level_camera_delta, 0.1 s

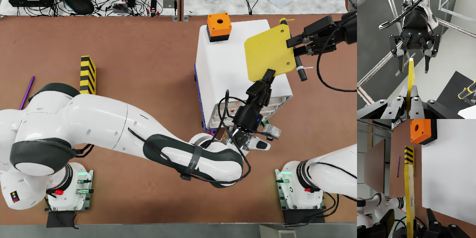R 314 485 394, -79 61 4, 61 79 8, 55. L 262 529 337, 43 -43 79, 62 78 9, 7. Camera 1039, 0 93 36, 100 1 0

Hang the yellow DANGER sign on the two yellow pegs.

R501499502500500499501 L500500500500500500493
